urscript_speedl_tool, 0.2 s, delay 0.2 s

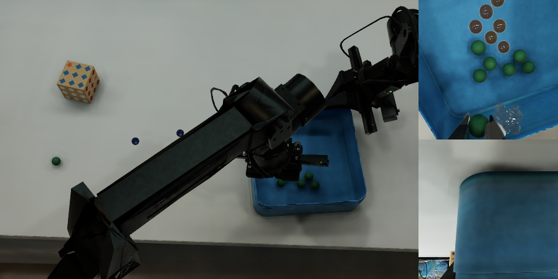R 199 817 429, -66 75 -4, 6 -1 -100, 3. L 99 790 284, 21 98 -1, 96 -20 -19, 15. Camera 872, -2 91 40, 100 2 0

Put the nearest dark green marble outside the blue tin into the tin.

speedl(in_tool([0.000, 0.000, 0.000, 0.00, 0.00, 0.00]), a=5) # right
rq_move(255) # right
speedl(in_tool([-0.011, 0.037, 0.071, -0.04, -0.02, 0.00]), a=5) # left
rq_move(255) # left
